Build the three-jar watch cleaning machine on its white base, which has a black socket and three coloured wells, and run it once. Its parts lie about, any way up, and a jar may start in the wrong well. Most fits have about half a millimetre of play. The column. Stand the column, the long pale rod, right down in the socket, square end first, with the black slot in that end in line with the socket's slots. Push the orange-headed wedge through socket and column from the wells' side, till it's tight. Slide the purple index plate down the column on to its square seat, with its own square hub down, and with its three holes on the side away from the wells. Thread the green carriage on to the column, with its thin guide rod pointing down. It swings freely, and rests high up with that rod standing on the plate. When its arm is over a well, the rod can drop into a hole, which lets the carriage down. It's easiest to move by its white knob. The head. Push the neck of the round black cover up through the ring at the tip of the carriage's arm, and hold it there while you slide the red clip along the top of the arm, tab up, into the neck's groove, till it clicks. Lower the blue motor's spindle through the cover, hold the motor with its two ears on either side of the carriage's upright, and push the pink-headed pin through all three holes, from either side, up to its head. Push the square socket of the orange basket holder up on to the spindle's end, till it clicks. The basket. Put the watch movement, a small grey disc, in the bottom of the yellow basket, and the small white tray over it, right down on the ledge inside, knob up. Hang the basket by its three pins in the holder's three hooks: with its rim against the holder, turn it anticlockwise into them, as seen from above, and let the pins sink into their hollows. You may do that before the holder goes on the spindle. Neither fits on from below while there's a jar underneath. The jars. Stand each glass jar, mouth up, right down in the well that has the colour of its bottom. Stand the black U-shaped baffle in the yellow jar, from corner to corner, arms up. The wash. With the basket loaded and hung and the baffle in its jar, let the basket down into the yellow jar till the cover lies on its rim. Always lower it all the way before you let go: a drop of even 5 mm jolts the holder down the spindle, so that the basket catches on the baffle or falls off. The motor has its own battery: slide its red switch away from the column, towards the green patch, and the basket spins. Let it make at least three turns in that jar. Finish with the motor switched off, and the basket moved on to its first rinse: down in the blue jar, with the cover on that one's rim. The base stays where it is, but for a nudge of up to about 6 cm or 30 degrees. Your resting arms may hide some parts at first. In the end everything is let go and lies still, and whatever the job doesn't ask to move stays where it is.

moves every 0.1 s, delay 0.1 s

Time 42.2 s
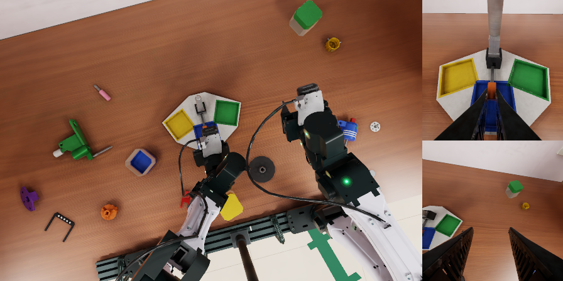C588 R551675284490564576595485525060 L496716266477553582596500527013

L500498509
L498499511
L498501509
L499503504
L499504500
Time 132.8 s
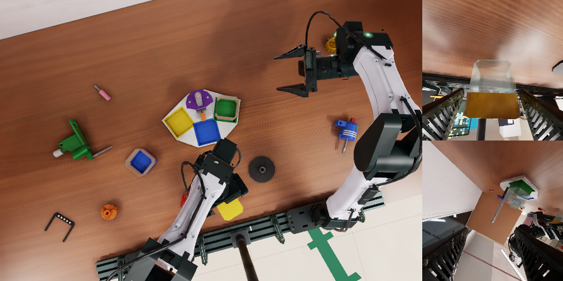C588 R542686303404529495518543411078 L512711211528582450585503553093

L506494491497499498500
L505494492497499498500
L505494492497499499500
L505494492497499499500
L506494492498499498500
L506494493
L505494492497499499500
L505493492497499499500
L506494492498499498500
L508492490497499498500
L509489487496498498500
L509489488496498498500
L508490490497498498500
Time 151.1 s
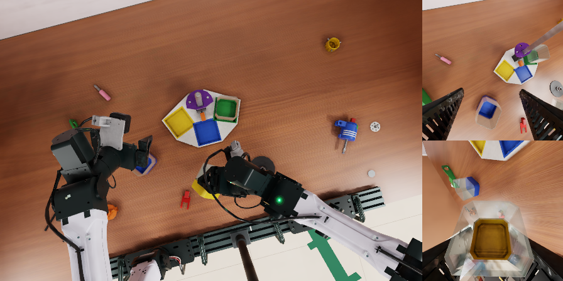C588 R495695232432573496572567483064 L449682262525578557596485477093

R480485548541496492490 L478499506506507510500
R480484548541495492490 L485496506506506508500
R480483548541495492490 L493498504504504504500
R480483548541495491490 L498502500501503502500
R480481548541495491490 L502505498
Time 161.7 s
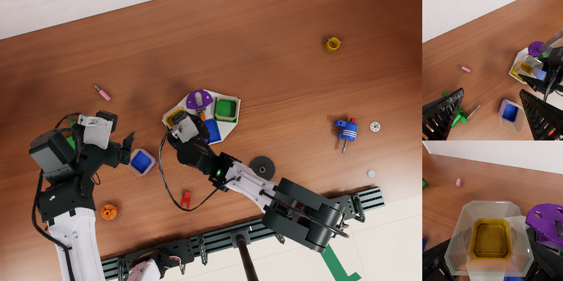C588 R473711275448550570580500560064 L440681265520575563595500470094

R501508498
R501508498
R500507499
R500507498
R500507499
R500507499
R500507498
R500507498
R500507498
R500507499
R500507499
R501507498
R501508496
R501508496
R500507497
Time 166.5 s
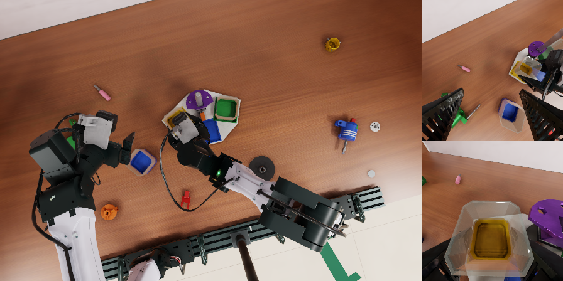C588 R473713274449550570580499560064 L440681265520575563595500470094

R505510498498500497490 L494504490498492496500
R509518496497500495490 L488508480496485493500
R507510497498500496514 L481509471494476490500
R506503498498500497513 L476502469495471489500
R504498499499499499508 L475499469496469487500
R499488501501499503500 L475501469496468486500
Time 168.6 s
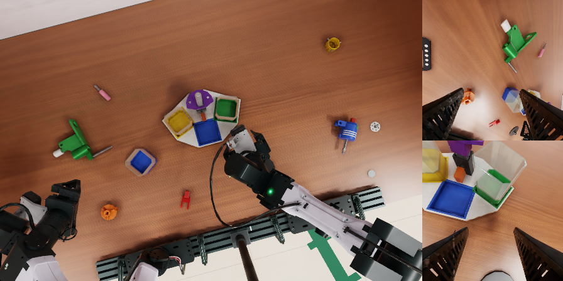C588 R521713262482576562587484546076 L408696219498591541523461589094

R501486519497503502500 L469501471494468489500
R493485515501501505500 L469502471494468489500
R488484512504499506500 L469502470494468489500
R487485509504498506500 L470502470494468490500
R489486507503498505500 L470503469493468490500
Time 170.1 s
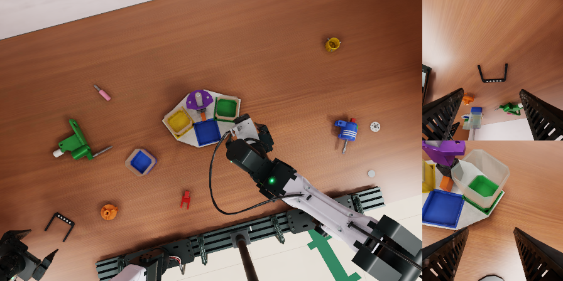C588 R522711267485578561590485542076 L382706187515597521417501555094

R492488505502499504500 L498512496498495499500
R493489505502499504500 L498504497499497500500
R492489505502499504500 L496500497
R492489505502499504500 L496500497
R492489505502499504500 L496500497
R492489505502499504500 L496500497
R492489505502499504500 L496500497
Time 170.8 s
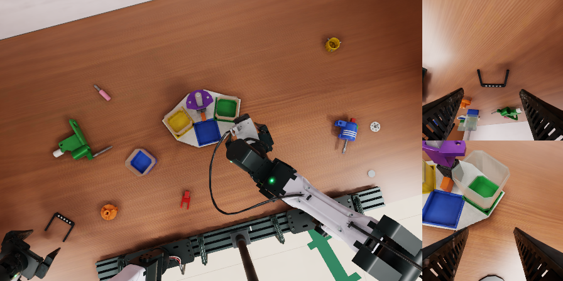C588 R522710267484578561590486542076 L382709186515597521414502552094

R494490505502499504500 L497500497
R496492504502499503500 L498500497
R498493503 L498500497
R498494502 L499500498
R499494502
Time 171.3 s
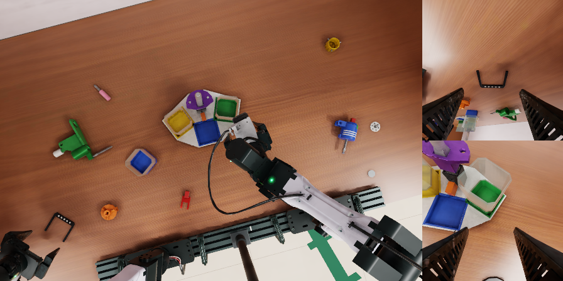C588 R520709268482577561590487543076 L381709186514597520414502551094

R499494503
R499494502
R499494502
R499494502
R499494502
R499494502
R499494502
R499495502
R500497501
R500498501
R500498501
R500498501
R500498501
R500498501
R500498500
R499498500
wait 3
L505514502500500498500
L512529504499500496500
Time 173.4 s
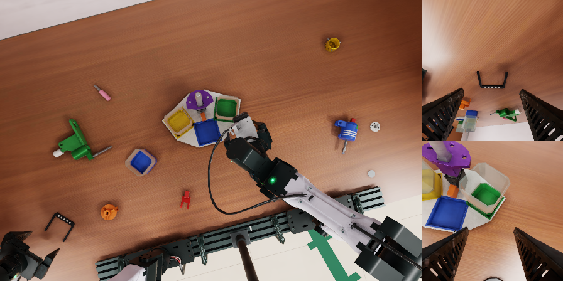C588 R520708268481576562590488543076 L381709186513597520414501550094

L515536505499500494500
L515535506499500494500
L510527505500501496500
L510520505500501496500
L505511505500501498500
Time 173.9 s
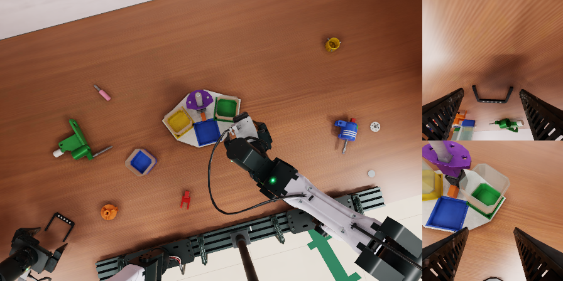C588 R520708268481576562590488543076 L382720186513597520413502549094

L500503504500501500500
L500501504
L502501504
L501501504
L501501504
L502501504
L502501504
L501501504
L502501504
L502501504
L501501504
L501501504
L501501504
L501501504
L502501504
L501501504
L501501504
L501501504
L501501504
L501501504
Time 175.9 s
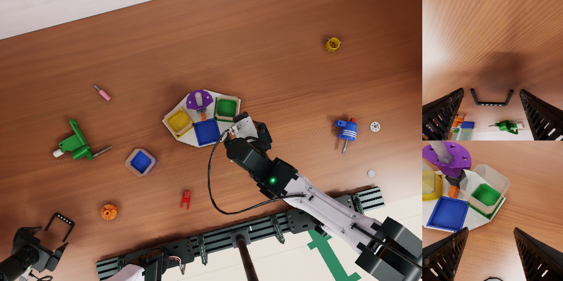C588 R520708269481576562590488543076 L381721186513597520413502549094

L501501503
hold
hold
hold
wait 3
L500500500500500500468
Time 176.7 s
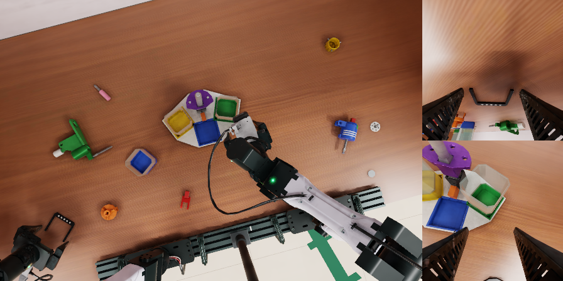C588 R520708269481576562590488543076 L382721187514597520413502550094

L500500500500500500468
L500500500500500500484
L500499500500500500492
L500499500500500500492
L500499500500500500492
L500488500
L500477500500500501490
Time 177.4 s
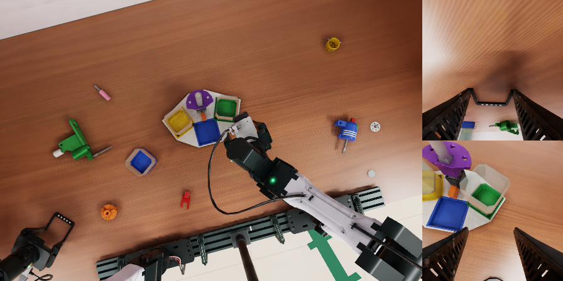C588 R520708269481576562590488543076 L382721187514597520413502550070

L508467504502503503490
L516460508503507506490
L524455519506514514490
L532458527508520520490
L538462533510524523490
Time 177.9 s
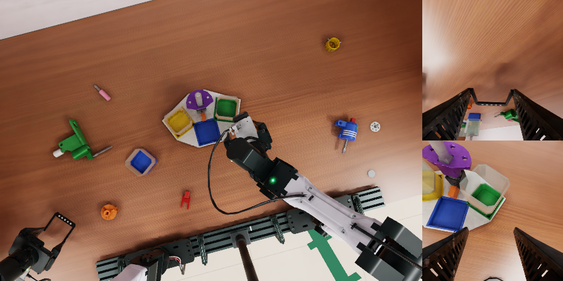C588 R520708269481576562590488543076 L388710190510597520417497556070

L538464534511525523490
L539465534511526523490
L539466534511526523490
L540467534510526523490
L539468533510526522490
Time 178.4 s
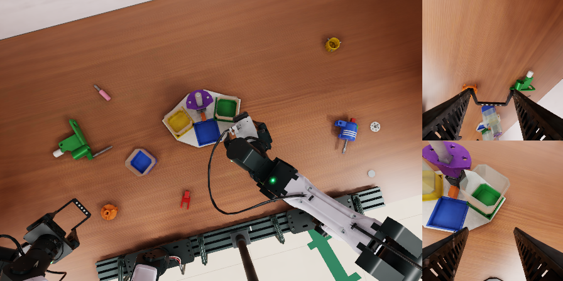C588 R520708269481576562590488543076 L402696204487594532446466577070

L538469531508525522490
L536470530507524523490
L536471529507524523490
L535472528507523523490
L535476527507523523490
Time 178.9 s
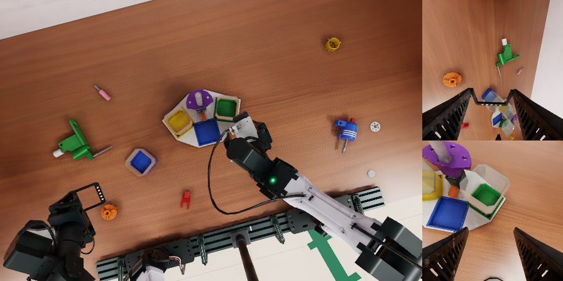C588 R520708269481576562590488543076 L418683219474582551490445583070

L535479527506522524490
L534486526506521524490
L532491525506520524490
L531499524505520525490
L531504524505520525490
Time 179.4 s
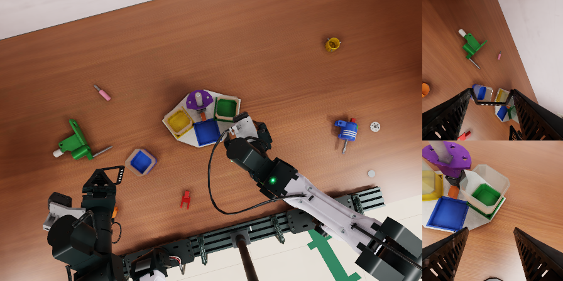C588 R520708269481576562590488543076 L434674234472564571536438570070

L530511524503520525490
L529516525501520526490
L530516525502520527490
L530515525502521527490
L532514524503522527490
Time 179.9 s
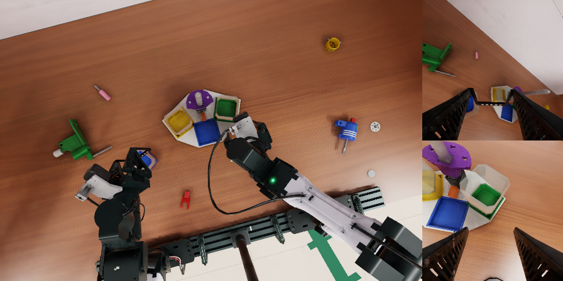C588 R520708269481576562590488543076 L449676249480548586572448546070

L535511524504524527490
L536511524505524528490
L536512524505524528490
L536504527506524528490
L537496530508525528490
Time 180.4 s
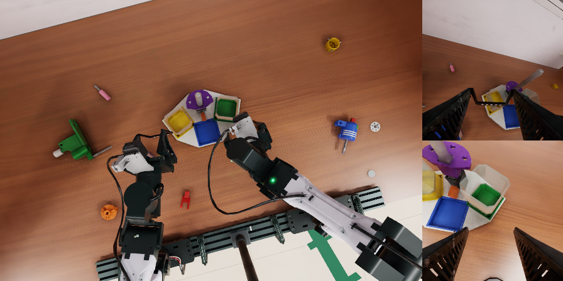C588 R520708269481576562590488543076 L464678263495534594595471515070

L533498526508522524490
L530499522509520521490
L520507510505514515490
L511514502502509510490
L506508498502506506490
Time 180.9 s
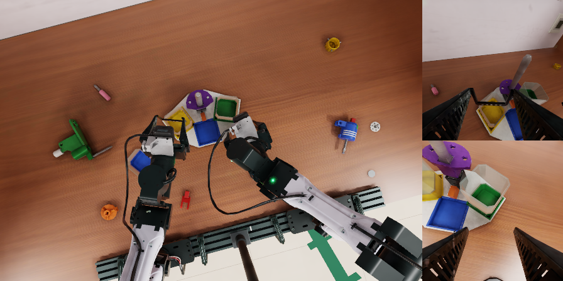C588 R520708269481576562590488543076 L474682272509528596600495492070

L503508496500504504490
L503499498501503502490
L502490500504502501490
L502490500504502501490
L502491500503502501490
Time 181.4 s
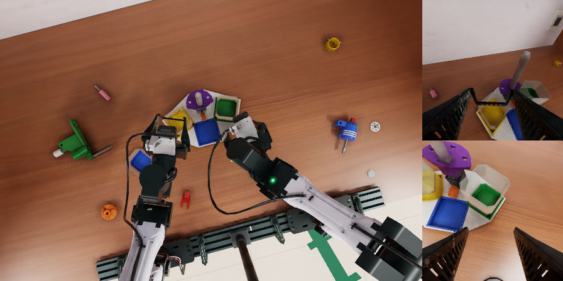C588 R520708269481576562590488543076 L474683272510527596599497490070

L502493500502502501490
L502493500502502501490
L502493500502502501490
L502493500502502501490
L502493500503502501490
L502492500503502501490
L502493500502502501490
L501493500
L501493500
L501493500
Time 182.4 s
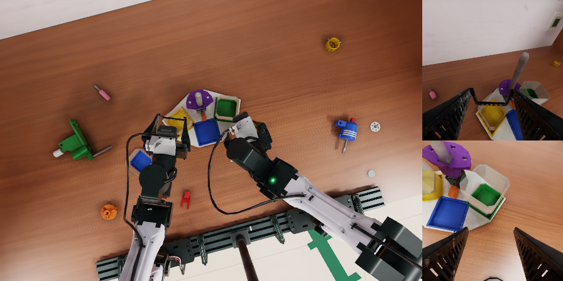C588 R520708269481576562590488542076 L475683272511526596599497489070

L501493500
L501496500
L502499499
L503502499
L504506498
L502508497
L500508496
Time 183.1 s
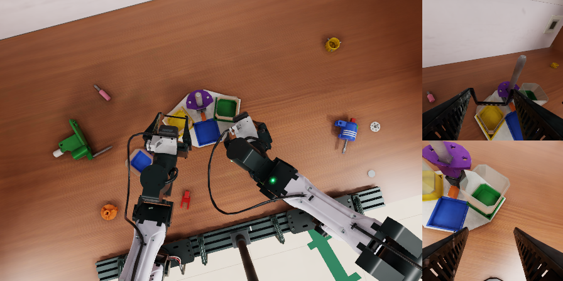C588 R520708269481576562590488542076 L476682273512524596599497488070

L500506496
L500506496
L500505496
L500505496
L500505496
L500505496
L500505496
L500505496
L500505496
L500504497
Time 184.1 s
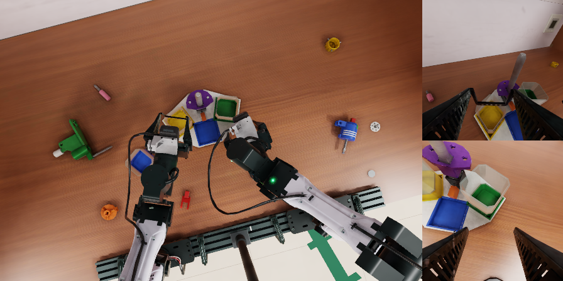C588 R520708269481576562590488542076 L476683273512525596599497488070

L500502498
hold
hold
L499501500500500499490
hold
L499502500
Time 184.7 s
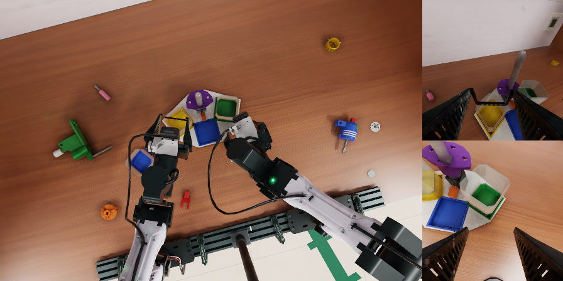C588 R520708269481576562590488542076 L476684272512525596599498488070

L498502500
L498504500
L499505500
L499507499
L498508499
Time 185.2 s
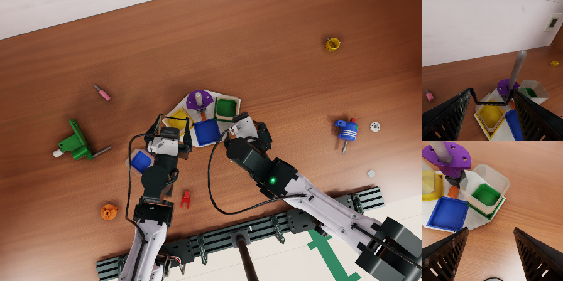C588 R520708269481576562590488542076 L476685272512524596599498488070

L498510500
L499512500
L498510500
L498506499
L498501500
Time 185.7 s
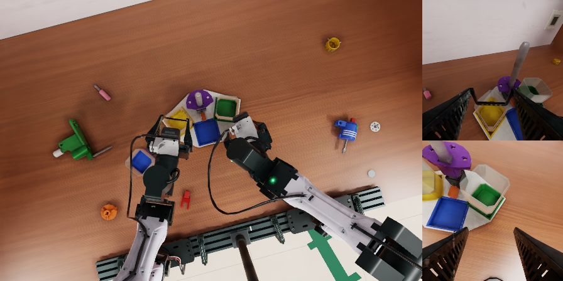C588 R520708269481576562590488542076 L476688272512525596599498488070

hold
hold
L497506500500499500490
L496513500
L495520500
L495523500497498500490
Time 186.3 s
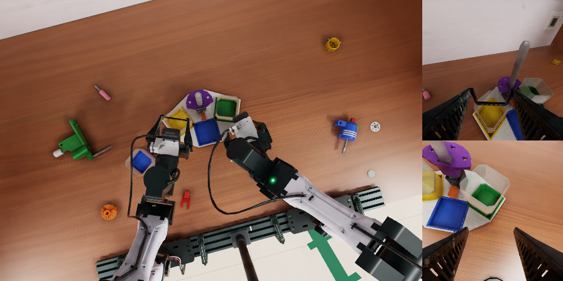C588 R520708269481576562590488542076 L476690272512523597599498488070

L496522500
L496521500
L496520499
L495519499
L497513499
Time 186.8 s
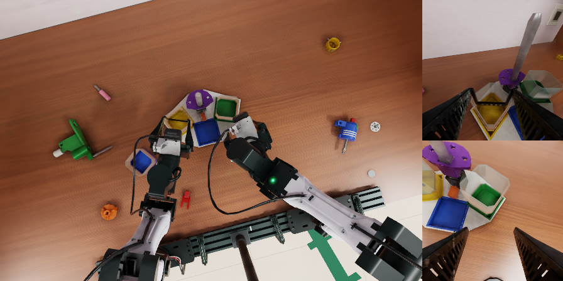C588 R520708269481576562590488542076 L476697272512524596599498488070

L498507500
L499503500
L498501500
L497501500
L497501500
L497501500
L497501500
L497501500
L497501500
L497501500
L497501500
L497501500
L497501500
L497501500
R504494489494501500495 L497501500500499499514
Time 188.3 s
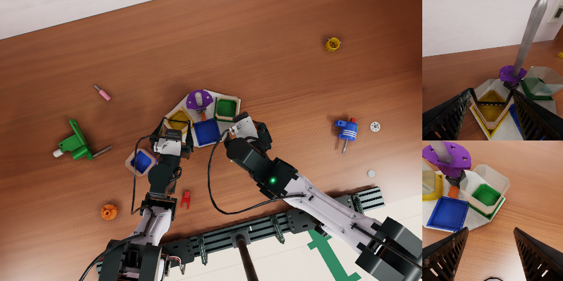C588 R520708269481576562590488542076 L476700272512525596599498488070

R507489478487501500495 L497501500500499499514
R511485469480503500491 L498501500500499499510
R511484464476504502493 L498501500
R512488458473505501492 L498497496
R512491455471505501495 L497494492501500499500
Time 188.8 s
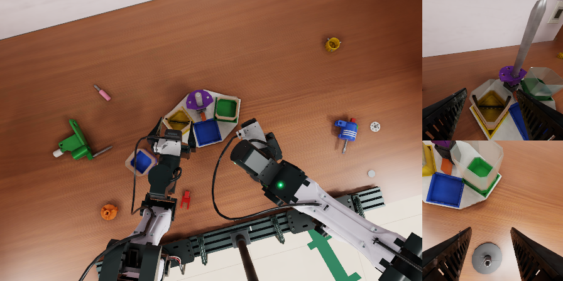C588 R529705257492590543589487543064 L476700272512525596599498488083

R512492456471505501500 L497495490501500499500
R512492456471506501500 L498494491501500499500
R512505460474505499500 L498493495
R511519465477505498500 L499492499
R505522478485504500500 L499492500
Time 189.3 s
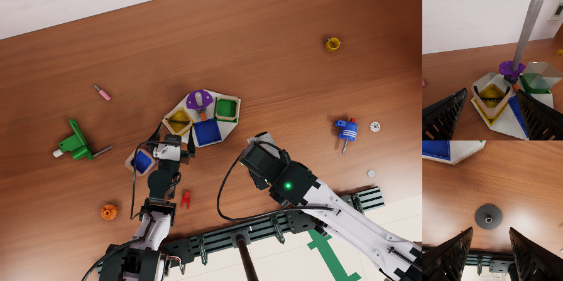C588 R537703241500599511591495541061 L475701268512527596599498488083

R503523486490502500500 L499493500
R502517490493502500500 L499493501
R504513491494502499500 L499492501
R505512490494502498500 L499492501
R506512491494502498500 L499492501
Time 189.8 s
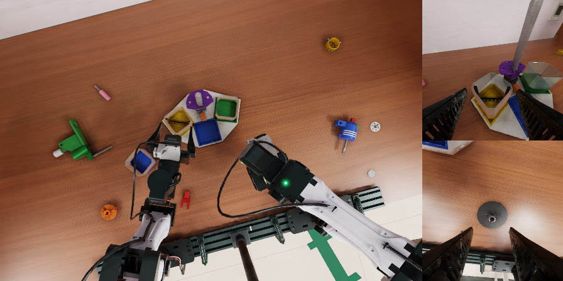C588 R536706239499600506591499540061 L475701268512527596599498488083

R506511491494502498500 L499492501
R506511491494502498500 L499492501
R506511491494502498500 L499494501
R506511491494502498500 L499497500
R506511491494502498500
R504509493495501498500
